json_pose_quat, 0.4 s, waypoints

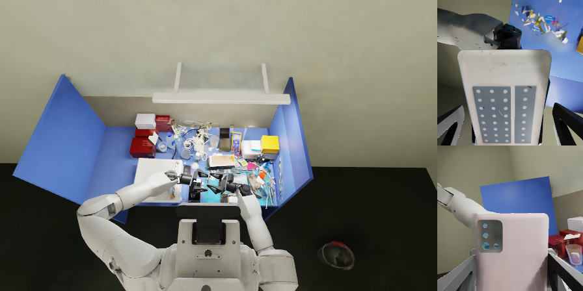R 434 23 233, 18 92 34, 98 -13 -18, 71. L 430 41 190, -14 -99 0, 98 -14 -16, 89. Camera 18 -21 1404, 48 0 -88, 2 -100 1
{"right": {"position": [0.434, 0.023, 0.233], "rotation": [0.577, -0.475, -0.320, -0.582], "gripper": 0.071}, "left": {"position": [0.430, 0.041, 0.190], "rotation": [0.419, 0.495, 0.504, -0.570], "gripper": 0.089}}

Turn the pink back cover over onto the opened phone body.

{"right": {"position": [0.431, 0.008, 0.229], "rotation": [0.574, -0.477, -0.321, -0.583], "gripper": 0.065}, "left": {"position": [0.437, 0.059, 0.201], "rotation": [0.422, 0.492, 0.502, -0.572], "gripper": 0.090}}
